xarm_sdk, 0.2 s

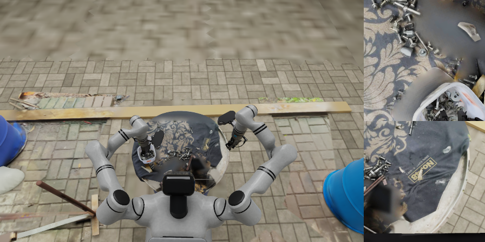R 350 -281 161, 0 0 -100, 50 -86 0, 16. L 357 192 54, 0 0 -100, -94 34 0, 21. Camera -156 -1 1227, 53 -1 -85, 0 -100 1
right.set_servo_cartesian([349.8, -281.2, 160.7, -179.8, 0.1, 30.2])
right.set_gripper_position(204)
left.set_servo_cartesian([356.6, 191.7, 54.1, 179.7, 0.1, -109.8])
left.set_gripper_position(274)

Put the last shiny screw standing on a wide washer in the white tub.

right.set_servo_cartesian([349.6, -281.2, 160.4, -179.8, 0.1, 30.2])
right.set_gripper_position(202)
left.set_servo_cartesian([358.2, 184.7, 87.8, 179.9, 0.0, -111.0])
left.set_gripper_position(267)
